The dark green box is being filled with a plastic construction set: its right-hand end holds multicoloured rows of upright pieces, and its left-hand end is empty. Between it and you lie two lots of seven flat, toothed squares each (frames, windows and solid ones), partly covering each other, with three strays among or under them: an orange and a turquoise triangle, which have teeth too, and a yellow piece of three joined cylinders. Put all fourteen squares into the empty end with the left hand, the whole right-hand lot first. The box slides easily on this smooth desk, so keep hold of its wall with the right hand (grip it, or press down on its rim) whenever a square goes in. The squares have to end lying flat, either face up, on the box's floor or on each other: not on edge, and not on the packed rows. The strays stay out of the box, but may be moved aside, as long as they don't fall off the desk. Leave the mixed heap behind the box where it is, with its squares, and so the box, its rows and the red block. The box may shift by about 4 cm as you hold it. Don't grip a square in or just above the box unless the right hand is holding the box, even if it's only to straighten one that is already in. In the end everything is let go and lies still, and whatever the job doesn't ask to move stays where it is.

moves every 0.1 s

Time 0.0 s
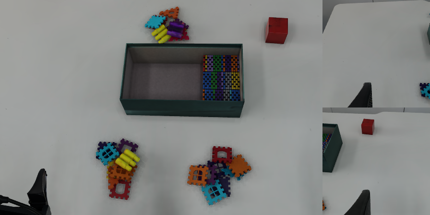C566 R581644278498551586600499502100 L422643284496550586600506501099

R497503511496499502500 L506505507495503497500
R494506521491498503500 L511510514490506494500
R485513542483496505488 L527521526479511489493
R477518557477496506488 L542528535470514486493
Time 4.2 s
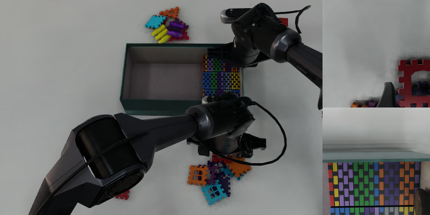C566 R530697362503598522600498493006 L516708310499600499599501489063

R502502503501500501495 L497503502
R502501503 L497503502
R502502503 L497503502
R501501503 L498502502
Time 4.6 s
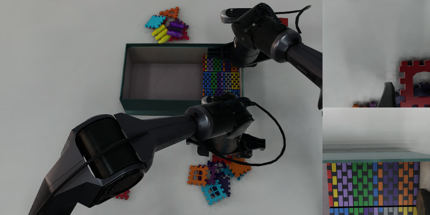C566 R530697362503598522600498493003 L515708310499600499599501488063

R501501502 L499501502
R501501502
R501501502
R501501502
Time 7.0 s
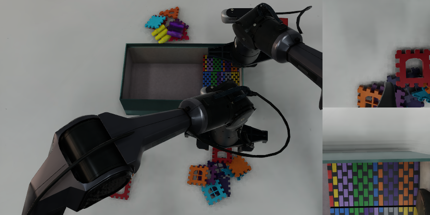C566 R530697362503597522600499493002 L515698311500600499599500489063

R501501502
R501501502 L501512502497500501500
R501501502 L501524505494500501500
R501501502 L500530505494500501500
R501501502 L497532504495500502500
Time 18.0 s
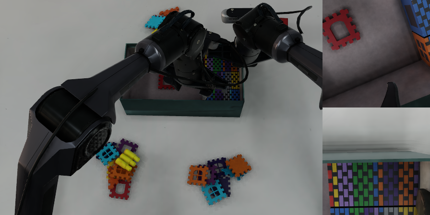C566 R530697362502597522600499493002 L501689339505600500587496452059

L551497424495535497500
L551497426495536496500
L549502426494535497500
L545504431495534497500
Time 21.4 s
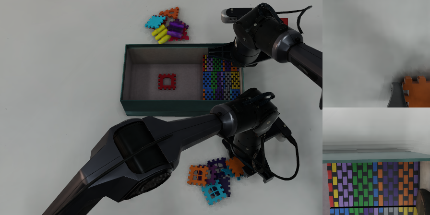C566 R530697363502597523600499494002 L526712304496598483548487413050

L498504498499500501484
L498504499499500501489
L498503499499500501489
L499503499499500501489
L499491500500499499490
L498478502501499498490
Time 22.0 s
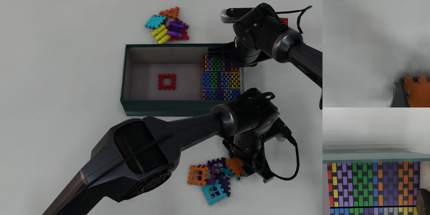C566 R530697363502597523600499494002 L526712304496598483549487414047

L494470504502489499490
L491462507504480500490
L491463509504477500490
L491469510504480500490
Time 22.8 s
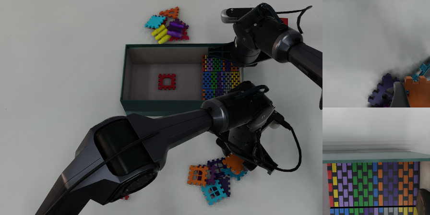C566 R530697363502597523600499494002 L523704304498599485569490428047

L497487506
L497487506
L498489505
L498494504
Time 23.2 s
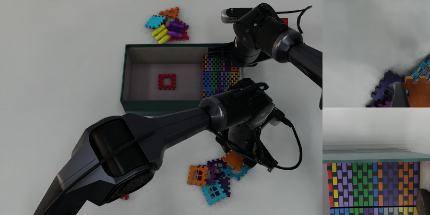C566 R530697363502597523600499494002 L523701305499599486569491428047

L498498502
hold
hold
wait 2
L492493507501496499490
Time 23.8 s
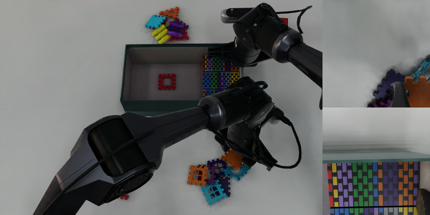C566 R530697363502597523600499494002 L522701306498599487569491428047

L485486515502492499490
L471474532504485498490
L460465546506479498490
L450469557507474499490
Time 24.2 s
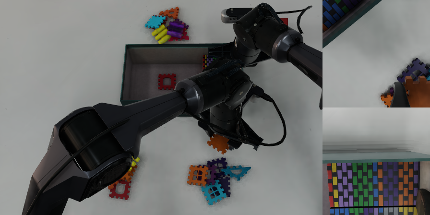C566 R530697363502597523600499494002 L513692316502600491580493441047

L445476561507470500490
L442488562507469501490
L442496563507470501490
L448500558507472500490
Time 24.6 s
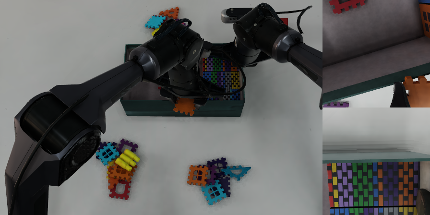C566 R530697363502597523600499494002 L493687336502600498596498471047

L455501554507475499490
L469512541506481499490
L480522531505487499490
L493543518504494499490
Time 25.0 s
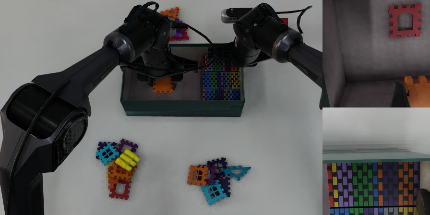C566 R530697363502597523600499494002 L482690349502600504600499492047

L499560507
L502563501
L503557501
L503541502
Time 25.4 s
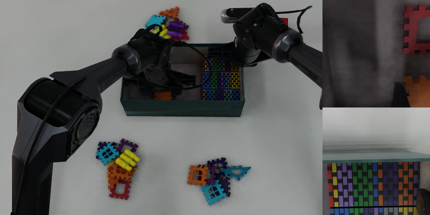C566 R530697363502597523600499494002 L481708348501600504600499494047

L503529503
L503518503
L503513503
L502509502500500500514
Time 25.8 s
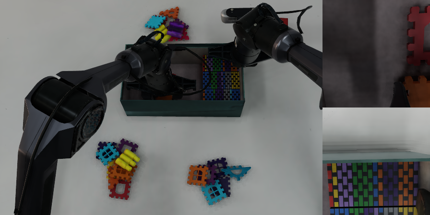C566 R530697363502597523600499494002 L481712349502600505600498493048

L502508501500500500511
L502507502500500500507
L502506502
L502506502
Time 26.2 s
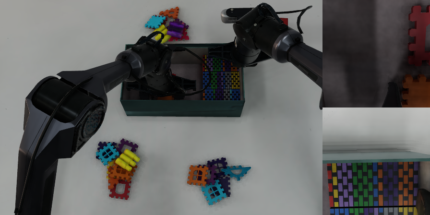C566 R530697363502597523600499494002 L481712349502600504600499494057

L502505502
L502505502
L502505502
L502505502
L502505502
L502505502
L502505501
L502505502
L502505502
L502493501
L502481501499501500500
L501458500498501501500
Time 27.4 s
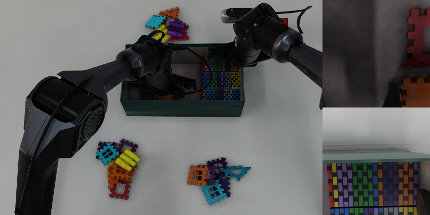C566 R530697363502597523600499494002 L482712349502600505600498494057

L501436499496501501500
L502430494496500501500
L504436489497499500500
L506457479495490498500
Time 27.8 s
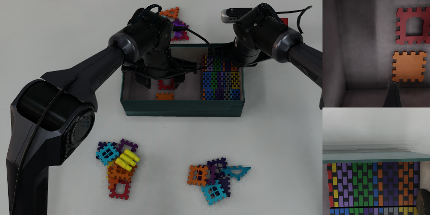C566 R530697363502597523600499494002 L481694349499600501600501495057

L510472472494481496500
L516484459492469493500
L519491447490462492500
L522496440490457491505
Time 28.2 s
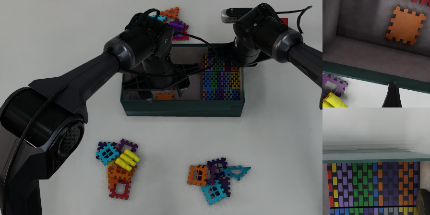C566 R530697363502597523600499494002 L484688338503600494597498523057

L524497441491455491505
L525497442492454491500
L525498443492454490500
L524499444492454490500
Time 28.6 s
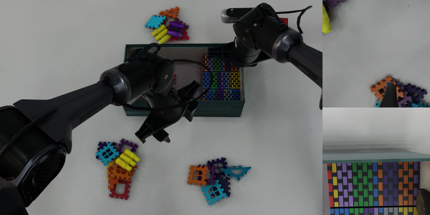C566 R530697363502597523600499494002 L490689319514598489574497567061

L523501446491454490500
L520501455492458491500
L517502463493461492500
L514509470495473494500
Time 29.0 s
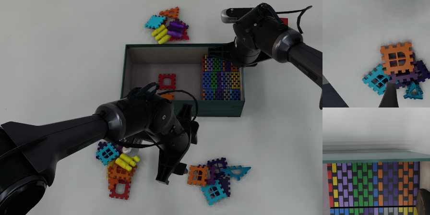C566 R530697363502597523600499494002 L496692302527596492531500595061

L513517473497483495500
L509517481499493497500
L506515488500497498500
L503510493
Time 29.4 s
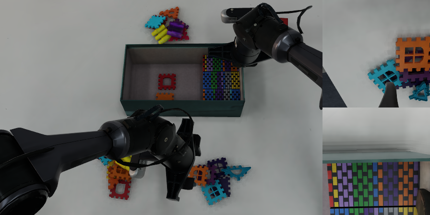C566 R530697363502597523600499494002 L498696297531595494522499598061

L501506495
L501503495
L500502495
L500502495
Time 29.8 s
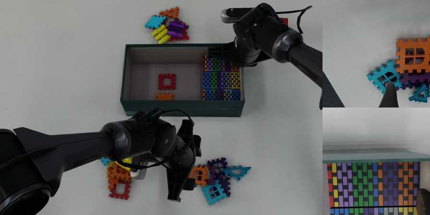C566 R530697363502597523600499494002 L498697297531595495521499598061

L500502495
L500502496
L500501497
hold
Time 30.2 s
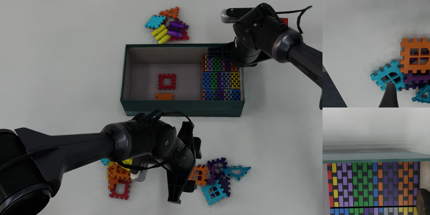C566 R530697363502597523600499494002 L498697296531595494521500598061

hold
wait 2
L501510502
L503520504
L505529506
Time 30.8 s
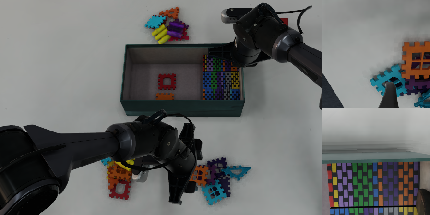C566 R530697363502597523600499494002 L499700296531595493521500598061

L506533506
L506526505
L505519504
L505510503
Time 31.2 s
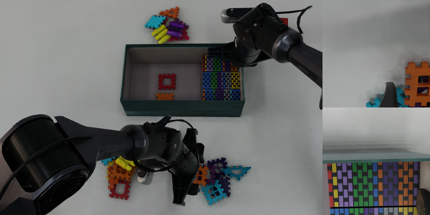C566 R530697363502597523600499494002 L500710296530595493521501598061

L505507503
L504504502
L504503503
L504500503
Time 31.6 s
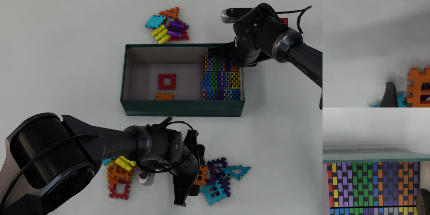C566 R530697363502597523600499494002 L501712296530595493521501598061

L504500502
L503500502
L503500502
L503500502
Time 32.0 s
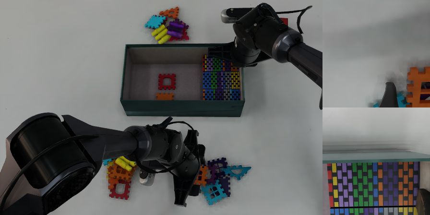C566 R530697363502597523600499494002 L501712296531595493521500598061

L503499502
L502499502
L502500502
hold
hold
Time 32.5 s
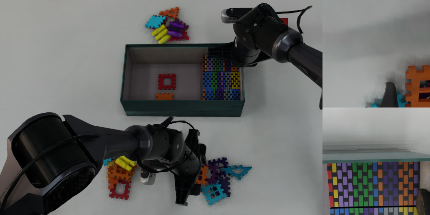C566 R530697363502597523600499494002 L502712297531595493521500598061

hold
hold
hold
L500500500500500500473
L500500500500500500473
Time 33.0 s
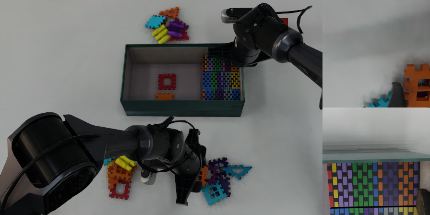C566 R530697363502597523600499494002 L502712297531595494521500598048

L499500499499500500485
L499500499499500500489
L499500499499500500489
L499500500500500500489
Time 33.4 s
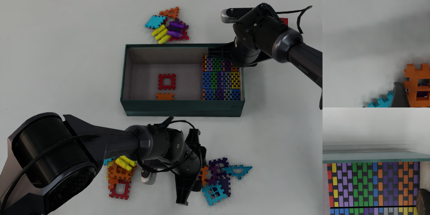C566 R530697363502597523600499494002 L502712297531595494521500598047

L497490501
L496481501
L495473504502508501490
L494468506503517502490
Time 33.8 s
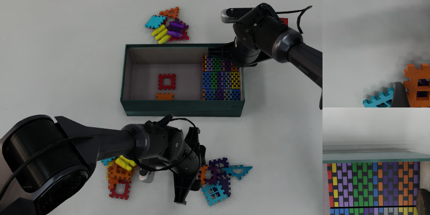C566 R530697363502597523600499494002 L501708297530595493525500597047

L495470509505523503490
L495473510506526504490
L496479508505522503490
L496484506504517503490
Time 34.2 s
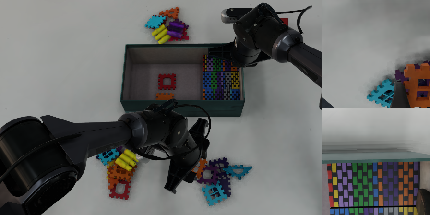C566 R530697363502597523600499494002 L500702300525596490546497589047

L497488504503510501490
L498491503502505500490
L499492503502502500490
L500492503
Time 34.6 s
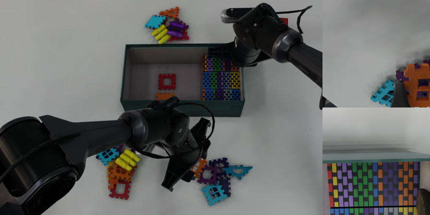C566 R530697363502597523600499494002 L500701300523597489553497585047

L500492503
L500493503
L500494502
L500496501
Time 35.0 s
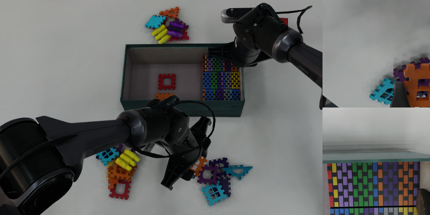C566 R530697363502597523600499494002 L500700300523597490554496584047

L500498501
hold
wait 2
L497493510501506500490
L493486521502511501490
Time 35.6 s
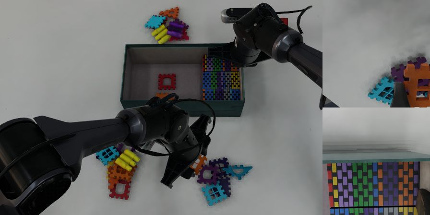C566 R530697363502597523600499494002 L499698302523597490555496583047

L486473542505522503490
L480465557506530505490
L476469568508537507490
L472480571507541509490
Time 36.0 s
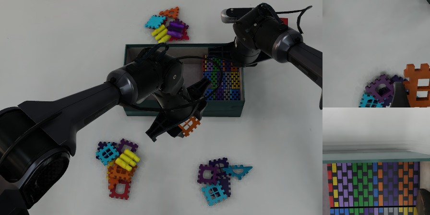C566 R530697363502597523600499494002 L495686323517598493578491562047

L471495574509544509490
L470502577512545509490
L473506574514543508490
L476506569515540507490
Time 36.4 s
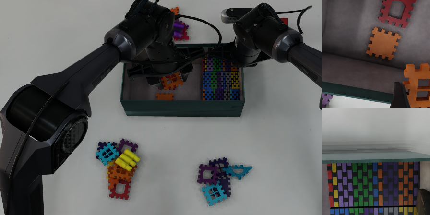C566 R530697363502597523600499494002 L487684349508600502598492520047

L482514552510531506490
L487521538505523506490
L493542520498513506490
L497558509493507506490
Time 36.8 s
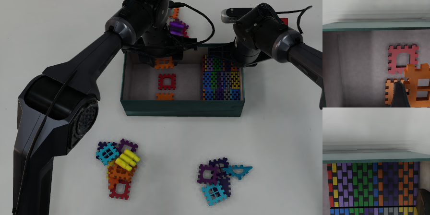C566 R530697363502597523600499494002 L483691362504600506600497496047

L499562502492504505490
L500558500493502503490
L501542500496502502490
L502529502
